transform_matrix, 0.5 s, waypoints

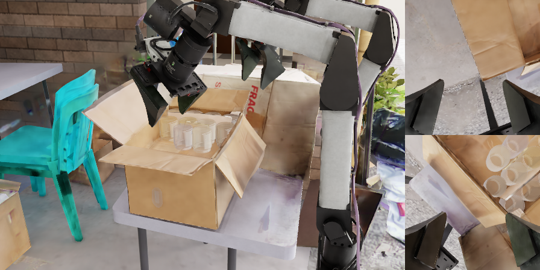R 254 -200 353, 51 48 -72, 71 -71 2, 86. L 376 183 378, 57 -27 -78, -42 -91 1, 86. Camera 72 996 693, 25 -89 -39, -96 -27 -1
right matrix: 0.495 0.707 0.506 0.254 0.517 -0.707 0.482 -0.200 0.699 0.023 -0.715 0.353; gripper: 0.086
left matrix: 0.709 -0.418 0.568 0.376 -0.322 -0.908 -0.267 0.183 0.628 0.007 -0.778 0.378; gripper: 0.086

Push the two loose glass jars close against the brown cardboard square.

right matrix: 0.508 0.706 0.494 0.255 0.506 -0.708 0.492 -0.198 0.697 0.000 -0.717 0.351; gripper: 0.087
left matrix: 0.709 -0.418 0.568 0.376 -0.322 -0.908 -0.267 0.183 0.627 0.006 -0.779 0.377; gripper: 0.087
